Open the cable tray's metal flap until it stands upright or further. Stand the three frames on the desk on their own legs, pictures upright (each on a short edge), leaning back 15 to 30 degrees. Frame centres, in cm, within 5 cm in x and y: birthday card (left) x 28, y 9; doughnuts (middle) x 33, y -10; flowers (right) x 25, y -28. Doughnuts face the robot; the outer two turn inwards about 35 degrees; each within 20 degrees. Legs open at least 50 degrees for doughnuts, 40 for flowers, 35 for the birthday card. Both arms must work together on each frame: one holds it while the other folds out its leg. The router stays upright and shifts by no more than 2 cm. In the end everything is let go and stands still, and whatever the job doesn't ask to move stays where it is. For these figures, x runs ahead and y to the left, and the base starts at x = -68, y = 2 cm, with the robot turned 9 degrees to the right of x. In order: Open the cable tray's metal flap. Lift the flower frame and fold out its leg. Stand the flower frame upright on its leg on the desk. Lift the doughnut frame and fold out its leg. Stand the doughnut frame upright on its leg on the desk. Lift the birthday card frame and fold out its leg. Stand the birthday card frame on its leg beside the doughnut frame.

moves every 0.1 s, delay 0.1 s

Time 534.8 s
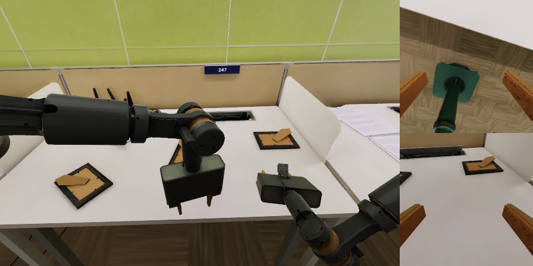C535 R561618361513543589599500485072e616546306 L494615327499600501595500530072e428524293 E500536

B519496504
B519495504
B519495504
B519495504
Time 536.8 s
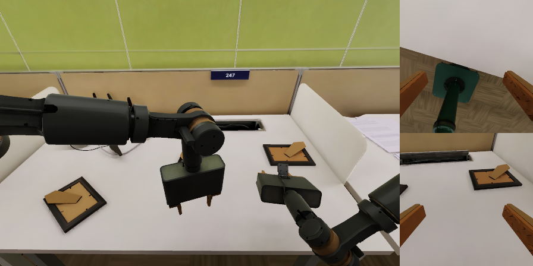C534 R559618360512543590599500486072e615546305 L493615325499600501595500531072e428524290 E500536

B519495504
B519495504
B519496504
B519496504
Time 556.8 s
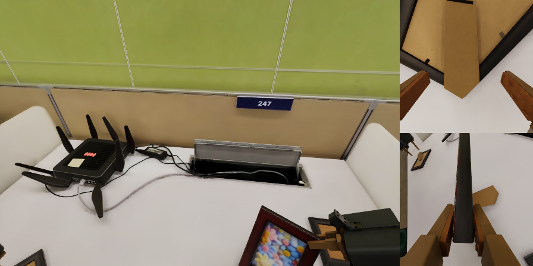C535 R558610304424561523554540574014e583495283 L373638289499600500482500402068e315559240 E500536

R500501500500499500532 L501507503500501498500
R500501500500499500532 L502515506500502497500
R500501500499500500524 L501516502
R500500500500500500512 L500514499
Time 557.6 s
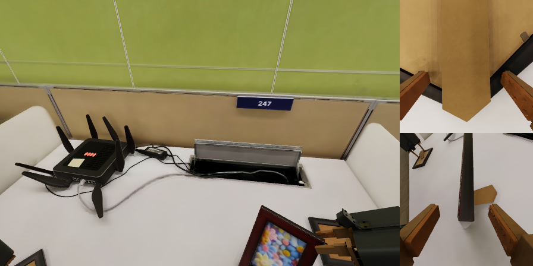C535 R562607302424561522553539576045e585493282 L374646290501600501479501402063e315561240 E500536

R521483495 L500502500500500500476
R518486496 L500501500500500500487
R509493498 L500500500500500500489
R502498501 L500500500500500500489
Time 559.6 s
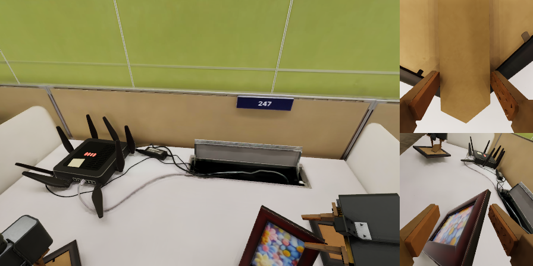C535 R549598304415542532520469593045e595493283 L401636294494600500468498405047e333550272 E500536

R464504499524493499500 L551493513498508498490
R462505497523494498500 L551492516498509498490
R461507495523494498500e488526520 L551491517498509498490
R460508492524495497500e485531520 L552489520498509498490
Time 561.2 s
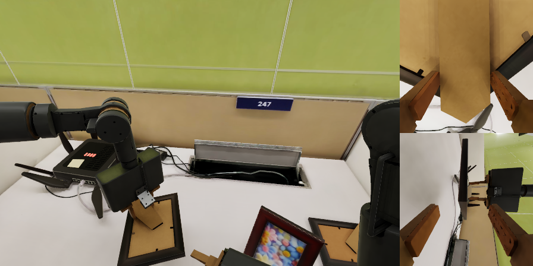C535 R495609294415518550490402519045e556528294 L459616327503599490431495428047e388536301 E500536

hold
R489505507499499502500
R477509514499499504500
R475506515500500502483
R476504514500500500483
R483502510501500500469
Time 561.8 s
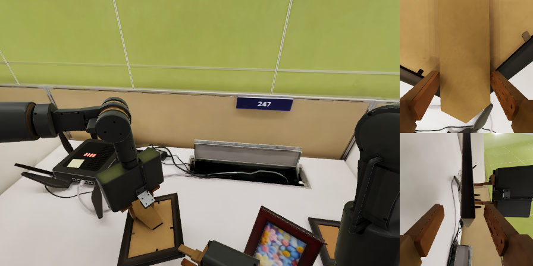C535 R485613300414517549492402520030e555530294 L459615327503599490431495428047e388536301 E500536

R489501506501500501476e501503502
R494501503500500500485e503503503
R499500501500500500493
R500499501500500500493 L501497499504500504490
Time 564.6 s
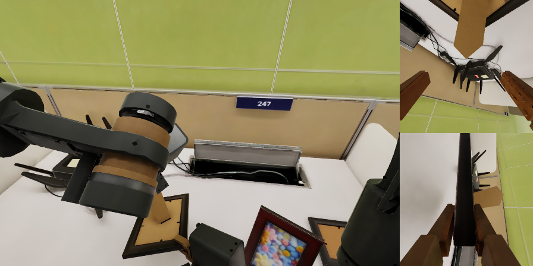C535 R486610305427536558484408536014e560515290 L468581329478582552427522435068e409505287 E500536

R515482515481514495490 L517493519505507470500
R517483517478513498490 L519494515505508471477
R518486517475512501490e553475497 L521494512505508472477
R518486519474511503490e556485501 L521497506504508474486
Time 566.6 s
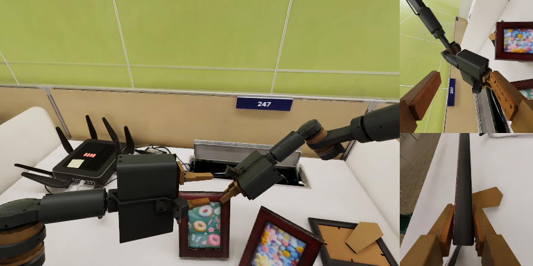C535 R512610332425560473503544590014e608522303 L503573311594519529490595470046e359574292 E500536

hold
hold
hold
R500500500500500500532
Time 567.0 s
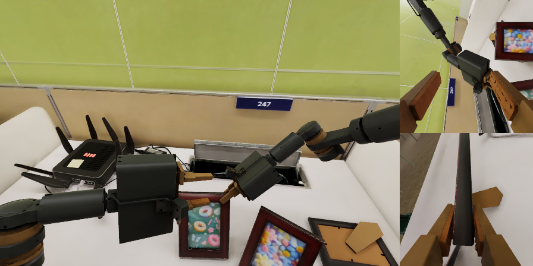C535 R512611332425560473503544590014e608522304 L503573310594519529490595470046e359574291 E500536

R500500500500500500532
R500500500500500500524
R500500500500500500512
R515488505
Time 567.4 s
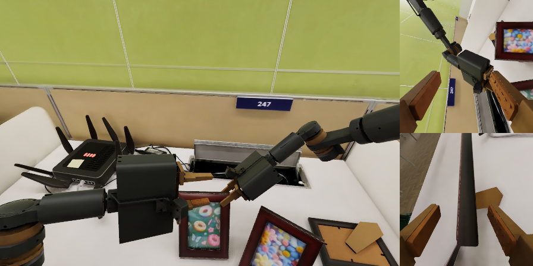C535 R512611332425560473503544590044e609522303 L503573310594519529490595470046e359574291 E500536

R530476510
R546481513497508497500
R557490511493516494500
R556501506490523492500
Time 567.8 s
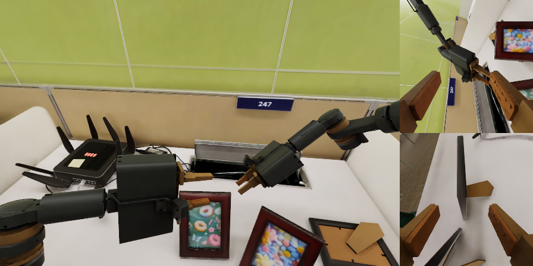C535 R530604337425562478515548586045e618515298 L503573310594519529490595470046e359574292 E500536

R551510501488527490500
R550514497487527490526
R551515498488528490526
R552515496488528490517
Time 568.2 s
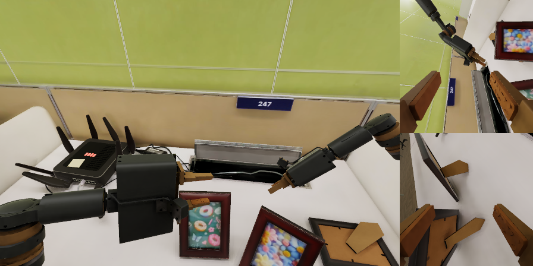C535 R550609338429570495552556565060e629507290 L503573310594519529490595470046e359574292 E500536

R552515495487527491506
R551515495487527491500
R551514494488528490500
R549513493488528489500
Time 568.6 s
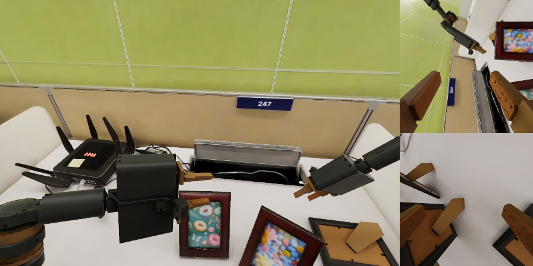C535 R572616336442581508580555524071e633500282 L503573310594519529490595470046e359574292 E500536

R547512492488527489500
R544510492489527489500
R542509492488528489500
R538508491489527489500
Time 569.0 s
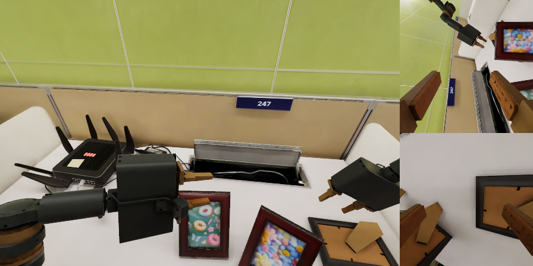C535 R593622333462591514588541476071e626493278 L503573310594519529490595470046e359574292 E500536

R536508492489527488500
R532507492489527488500
R529507492490527488500
R528509490490527487500
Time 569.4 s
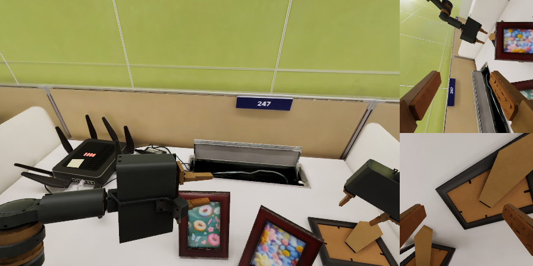C535 R608625329483598509573518434071e609491280 L503573310594519529490595470046e359574291 E500536

R529512489490527487500
R523524491494516492500
R516536492498505496500
R507524494
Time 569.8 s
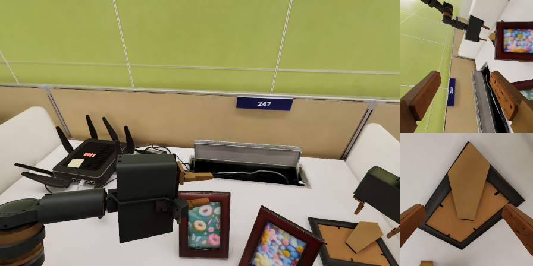C535 R619634326500600501551501414071e595497286 L503573310594519529490595470046e359574291 E500536

R501507498
hold
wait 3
R498508502500501501500
R496516504
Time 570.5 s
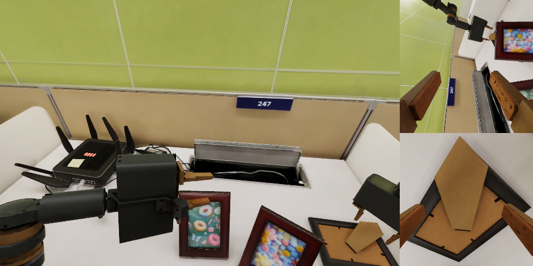C535 R620639325500600500549500413071e597501290 L503573310594519529490595470046e359574291 E500536

R498516501
R500514499
R500511500
R499508500
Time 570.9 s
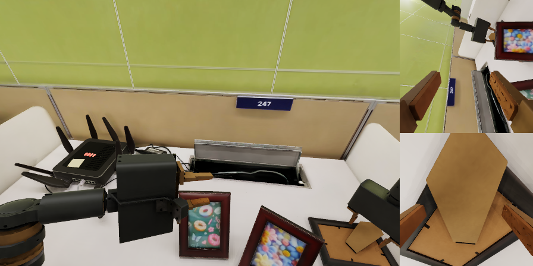C535 R619645326500600500549500413071e599505293 L503573310594519529490595470046e359574291 E500536

R500506500500500501465
R500504499500500501465
R500501500500500500475
R500500500500500500486
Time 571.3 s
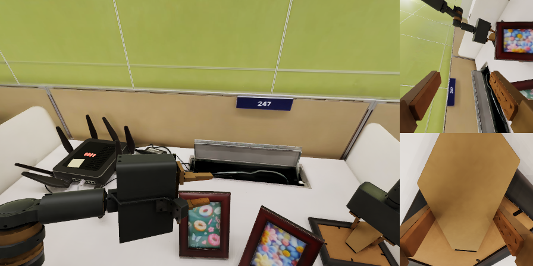C535 R619647326499600500549501413050e601506294 L503573310594519529490595470046e359574291 E500536

R500500500500500500488
R500500500500500500488
R500500500500500500488
hold
R499487501 L498500499
R499474503 L497500498
R494457509499493501490 L502502496500501499500
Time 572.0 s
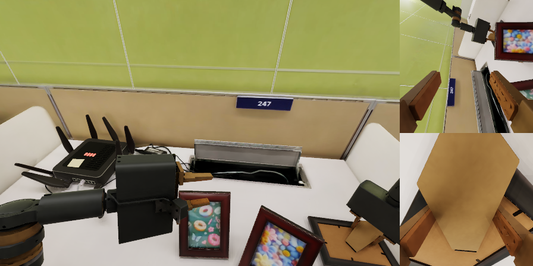C535 R618643326498600500549501413049e599504292 L502573310594519529490595470046e359575291 E500536

R488446513497486502490 L506504495
R480443516497478503490 L511506493500501499500
R473444515496473505490 L515506492501502499500
R465448513495472506490 L516506491
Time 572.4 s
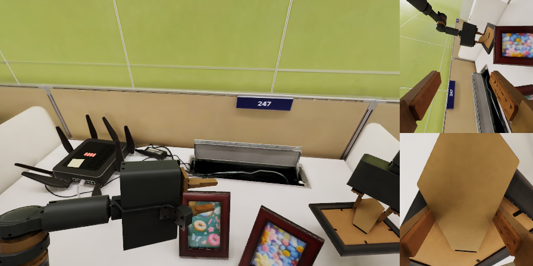C535 R610618331494599492574499432049e591495284 L507575307595517527491595471046e362579292 E500536

R459452511496472506490 L516505491
R452459507496473506490 L516504489499501500500
R447465504496474506490 L515504489
R443472499496474507490 L513504490
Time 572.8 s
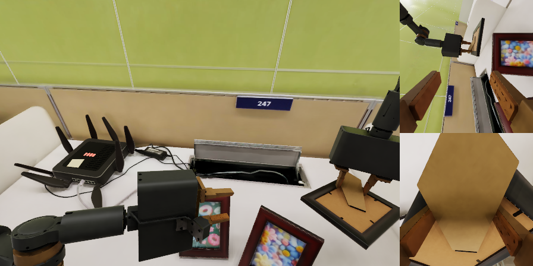C535 R592601333490598482593503464049e587491280 L512577304595518526490595471046e369582294 E500536

R442476495496474507490 L512503489499501501500
R440481492496473508490 L512502490e513496506
R439486490496472509490e487504502 L512501491499501500500
R450492490497481506490 L515502494
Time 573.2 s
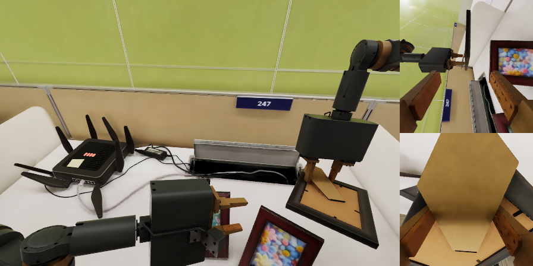C535 R566591329489595471599513505049e580491279 L518578300595519525489595470046e375583296 E500536

R461497491499490503490 L519503498
R480499495500496501490 L513502499
R495500498 L505501499
hold
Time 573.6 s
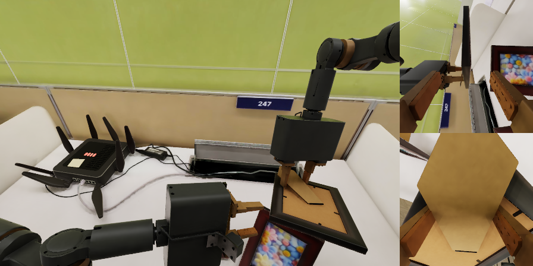C535 R553590326489594468597518519049e575493279 L524579299595519524489595470046e382584297 E500536

hold
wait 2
L514503503499499501500
L527506505
L529506505500499501482
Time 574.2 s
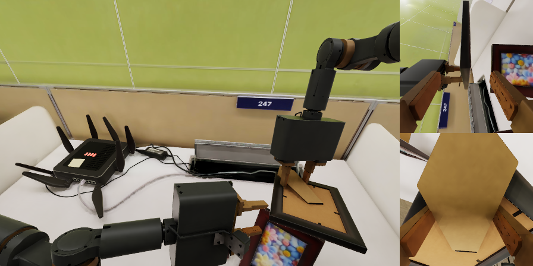C535 R553590326489594468597518519049e575493279 L529580301595520525489594468046e386584298 E500536

L527506505500500501482
L520503503500500500469
L513502502500500500475
L507501501500501500485
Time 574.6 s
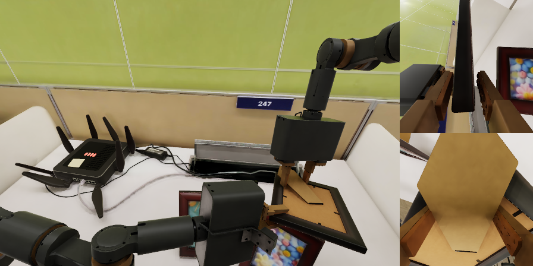C535 R553590326489594468597518519049e575492278 L538582303594520526489594468014e395584299 E500536

L501500501500500500493
R500496501507501501490 L500500500501500500493
R501492502514502501490 L500500499501500500493
R502486499520503501490
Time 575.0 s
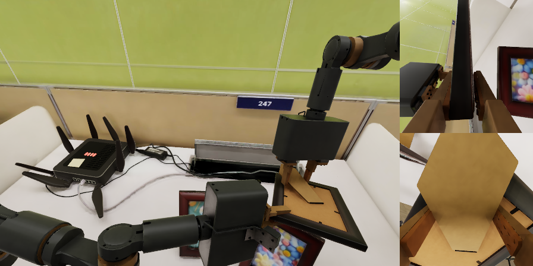C535 R554589327488596475597517519049e575488274 L538583303594521526488594468014e396585299 E500536

R502483499526504501490
R502483495526504501490
R503483493526504501490
R502485494522503501490
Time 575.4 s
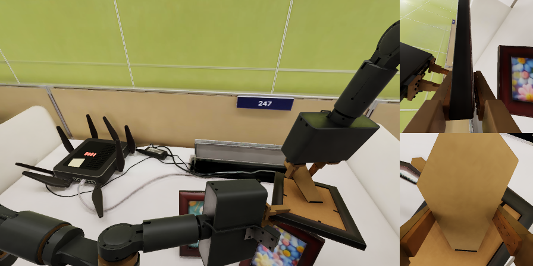C535 R554582327485597520597511520049e576474249 L538583303594521527489594468014e396585299 E500536

R501489493516503501490
R501495496508501500490
R500499498
hold
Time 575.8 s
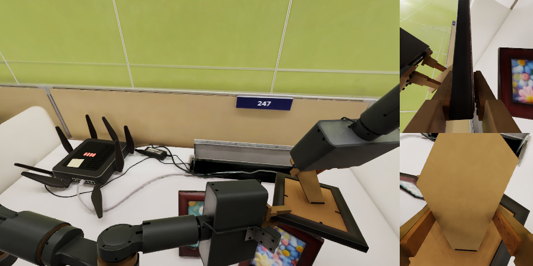C535 R555579325485593534598509518049e578470237 L538582303594520526489594468014e396585299 E500536

hold
R500499500500500500520
R500499500500500500520
R500500500500500500513
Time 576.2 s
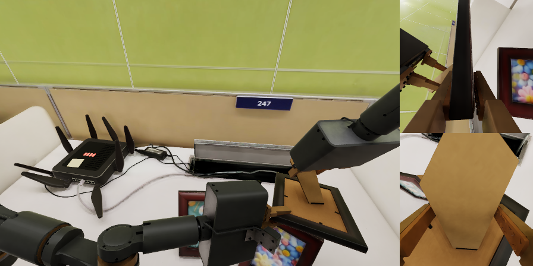C535 R555579325485593533598509518066e577469236 L538583303594521526488594468014e396585299 E500536

hold
R500477500
R500455500
R506448502 L488488500493498500490
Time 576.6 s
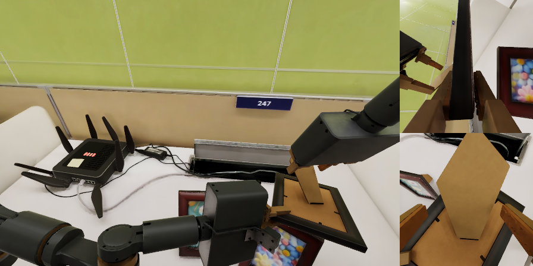C535 R554573325485593532598510519068e577469234 L538583303594521526488594468014e395584299 E500536

R511449501 L476476500487495500490
R520467500 L462468502480491500490
R529486499 L451467502472488501490
R533494498 L443470503472487500490e457457500
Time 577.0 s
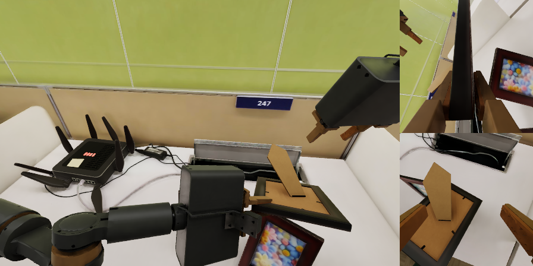C535 R561556325485593534598509519068e580468226 L526574303591529529493582443014e387575300 E500536

R535495498 L439474504472487499490e448459494
R534497498 L436483506472487499490
R533498498 L433489508473486499490
R528499498 L433500508472485499490
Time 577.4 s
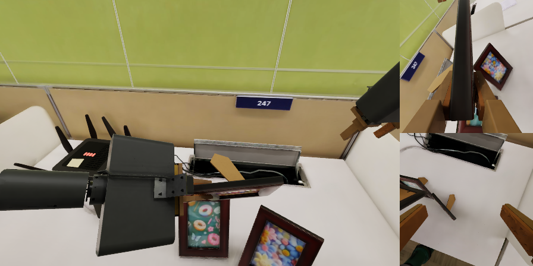C535 R578554325485593534598508519068e590466225 L495565304584544531511543410014e362560294 E500536

R523500498 L435507510472485499490e439488465
R514500499 L438517511471485498490e442494460
R507499499 L441523512472484498490
R503499499e507500499 L446533511471484499490
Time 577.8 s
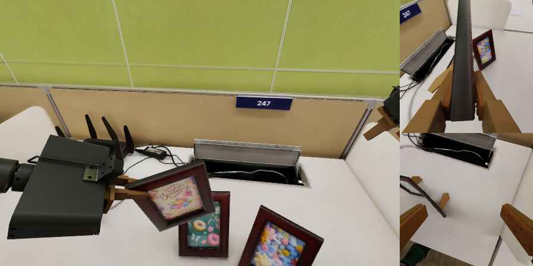C534 R585552325485593534598509518068e594464225 L471569307580554528529505405014e342556283 E500536

Re506500500 L450539510472485498490
L454547510476487498490
L457554511479489499490e475514463
L467551509487493499490e481510469
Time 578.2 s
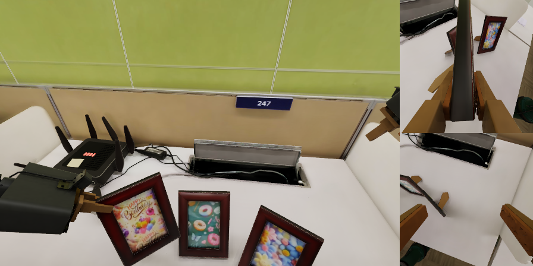C535 R585554324485593534598509519068e596466225 L450589310576561521548468418014e328567266 E500536

L476547507495497500490
L485536503
L492526501
L496517501
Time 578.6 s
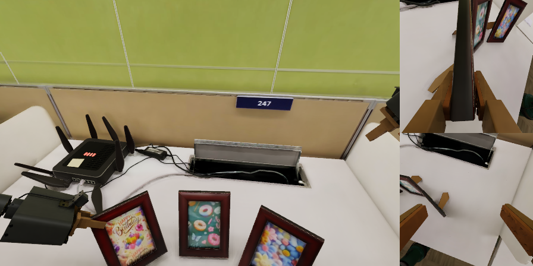C535 R585554324485593534598509519068e596466225 L442607313576562519551461423014e323571257 E500536

L498512500
L499506500
L500502499
hold
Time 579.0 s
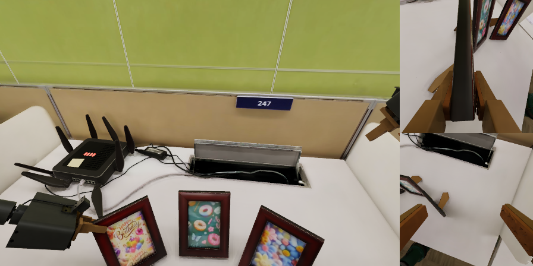C535 R585554324485593534598509519068e596466225 L441611313576562519551461423014e323573255 E500536

hold
hold
L500500500500500500532
L500500500500500500532
L500500500500500500524
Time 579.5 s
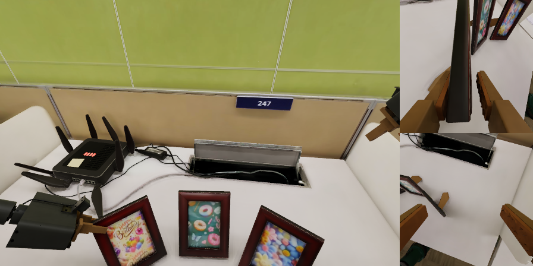C535 R585554324485593534598509519068e596466225 L441611313576562519551461423026e323573255 E500536

L500500500500500500513
L493494498
L486489497
L476481496
